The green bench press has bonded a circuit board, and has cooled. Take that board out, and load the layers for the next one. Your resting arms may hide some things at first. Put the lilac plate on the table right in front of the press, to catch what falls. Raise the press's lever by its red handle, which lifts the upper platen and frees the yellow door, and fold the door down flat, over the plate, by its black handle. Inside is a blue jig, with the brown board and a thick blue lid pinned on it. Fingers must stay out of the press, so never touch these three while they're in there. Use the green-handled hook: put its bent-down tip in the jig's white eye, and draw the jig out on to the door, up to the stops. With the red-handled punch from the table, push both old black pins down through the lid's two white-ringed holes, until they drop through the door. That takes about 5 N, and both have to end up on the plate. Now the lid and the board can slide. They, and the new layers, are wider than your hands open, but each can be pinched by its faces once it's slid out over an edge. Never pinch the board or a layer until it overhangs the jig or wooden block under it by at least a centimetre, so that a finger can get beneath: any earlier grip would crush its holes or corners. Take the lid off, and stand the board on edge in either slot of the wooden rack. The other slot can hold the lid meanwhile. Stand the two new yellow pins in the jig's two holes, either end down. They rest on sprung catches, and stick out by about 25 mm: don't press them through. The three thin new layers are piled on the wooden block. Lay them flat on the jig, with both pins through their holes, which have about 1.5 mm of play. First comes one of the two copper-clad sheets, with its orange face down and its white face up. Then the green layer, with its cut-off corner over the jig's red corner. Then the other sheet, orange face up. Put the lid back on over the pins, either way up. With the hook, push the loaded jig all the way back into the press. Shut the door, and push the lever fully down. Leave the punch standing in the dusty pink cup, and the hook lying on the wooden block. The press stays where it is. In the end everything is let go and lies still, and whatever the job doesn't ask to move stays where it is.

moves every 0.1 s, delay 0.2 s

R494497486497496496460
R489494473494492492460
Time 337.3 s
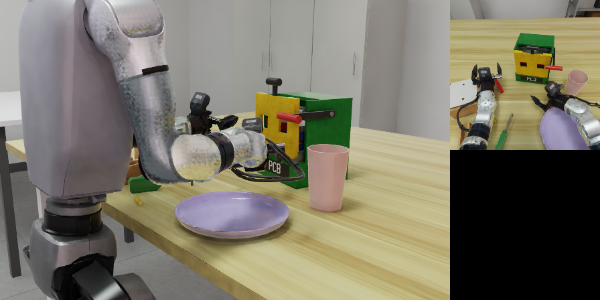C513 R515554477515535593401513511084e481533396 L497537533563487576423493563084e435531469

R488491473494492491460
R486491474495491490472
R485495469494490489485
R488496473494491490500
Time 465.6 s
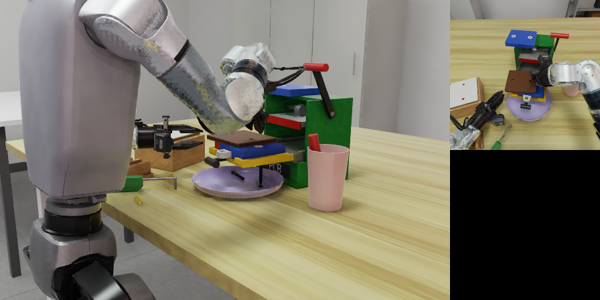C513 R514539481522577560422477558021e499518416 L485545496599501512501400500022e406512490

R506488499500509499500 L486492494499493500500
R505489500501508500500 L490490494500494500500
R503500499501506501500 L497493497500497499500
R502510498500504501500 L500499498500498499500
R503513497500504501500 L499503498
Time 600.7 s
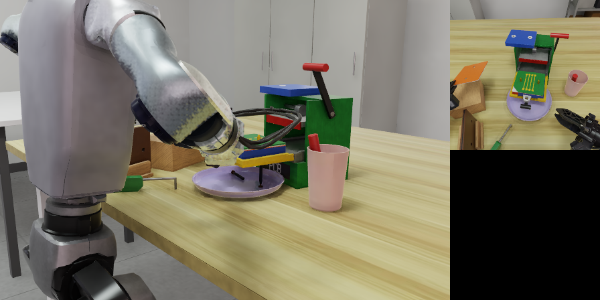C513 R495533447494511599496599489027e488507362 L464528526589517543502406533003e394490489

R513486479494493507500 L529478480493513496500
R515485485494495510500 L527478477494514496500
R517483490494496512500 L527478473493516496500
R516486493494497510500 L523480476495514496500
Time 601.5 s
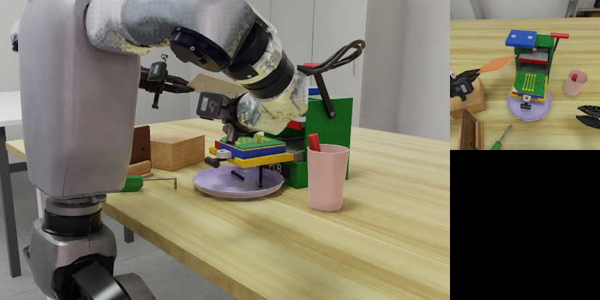C513 R500525437472523593477593471027e497491364 L481518510598520507515413547003e398491491

R514477521497506514500 L515488472498516498500
R514475523498506512500 L514487474498515497500
R509486520499505509500 L513491472498516498500
R505494519500504504500 L513494468498519498500
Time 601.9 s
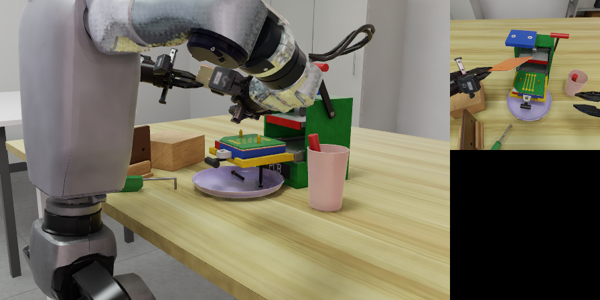C513 R503519443469523592462586466027e500490367 L486515501597520488524415546003e401495493

R505496514 L513498465499521498500
R507496507 L510504470500519499500
R508495502 L507506475501516500500
R508494501 L505505481501513499500
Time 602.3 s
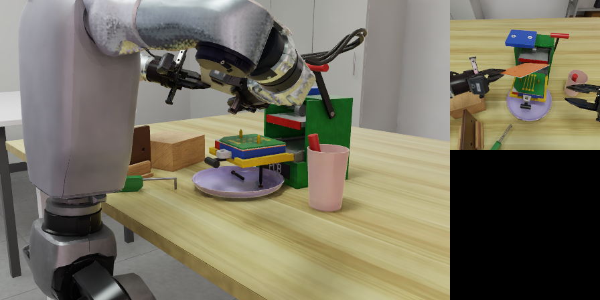C513 R502518448470522593456583466027e501492368 L490516490592520466534416543003e406500494

R507494501 L504504485501510499500
R508494501 L504502488500508498500
R507494501 L504499490500507497500
R505496500 L505498491501506497500
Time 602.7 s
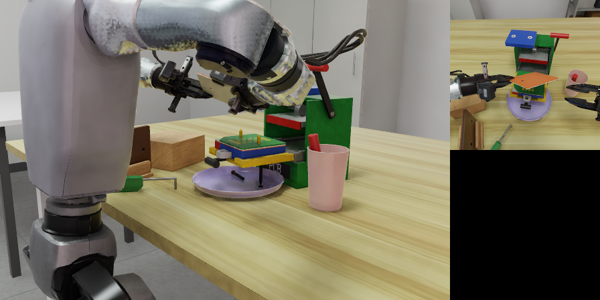C513 R503518448471522593455583466027e501493368 L491520484585523453543418537003e410504495

R502498500 L505497491501505497500
L505497491501505497500
L504497491500506497500
L504495493500505497500
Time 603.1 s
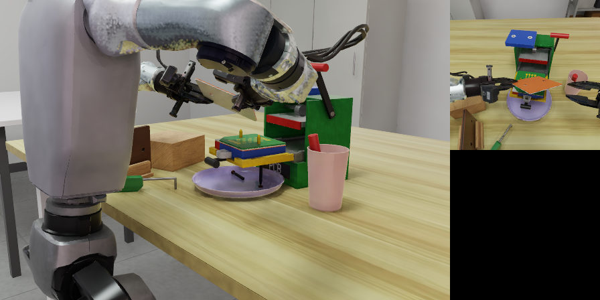C513 R504517449472522594456584467027e501492368 L492523481582524448546418535003e412506495

L504493496500503497500
L504492498500501496500
L504491498500501496500
L504490498500501496500
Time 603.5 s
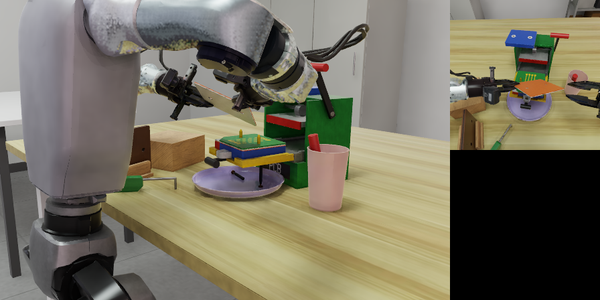C513 R504517449472522594456584468027e501492368 L492524480580525445548419533003e414507495

L504490498500501496500
L503492498500500496500
L502494499
L501496499
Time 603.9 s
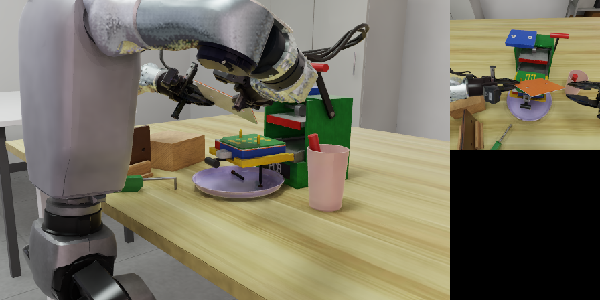C513 R504517449472522594456584468027e501492368 L493523479580523444547418532003e414507495

hold
hold
hold
hold
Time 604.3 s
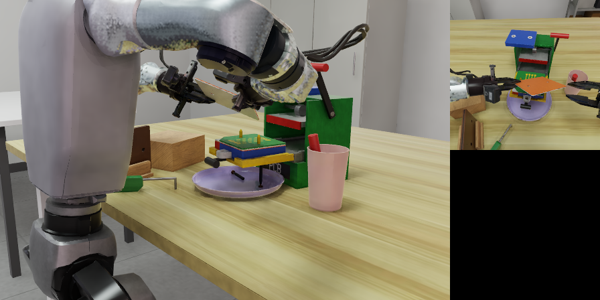C513 R504517449472522594456584468027e501493369 L493522479580521444545417532003e414507495

hold
R506504502500499501500
R511508504501498502500
R509508503
R505509505
R501508508
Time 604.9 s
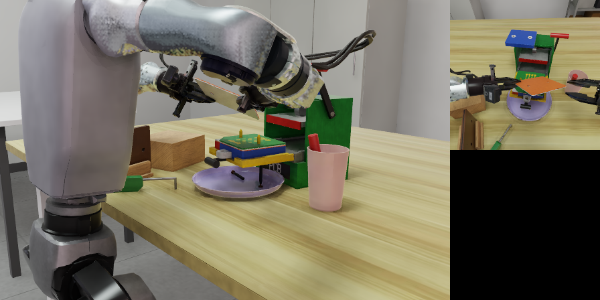C513 R507517450471520594456584468027e502495370 L493522479580521444545417532003e414507495

R500507510500500501500
R499507508
R498506508
R497505508
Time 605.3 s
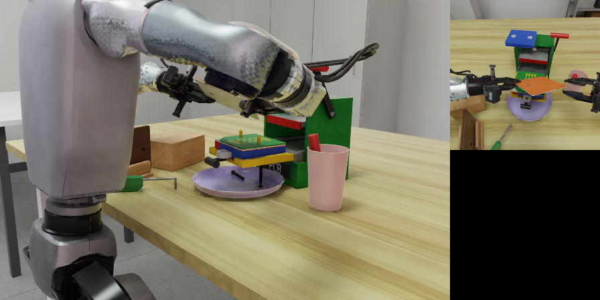C513 R507519452470519594454583469027e503499372 L493522479580521444545417532003e414507495

R495504508
R495504508
R496503506
R497502503499499500494
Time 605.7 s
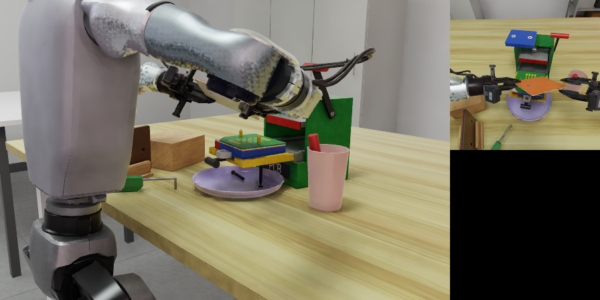C513 R507520455471519594454583469027e504500374 L493522479580521444545417532003e414507495

R498502501499499500494
R497501501500499500487
R498501501500499500488
R498501501500499500490
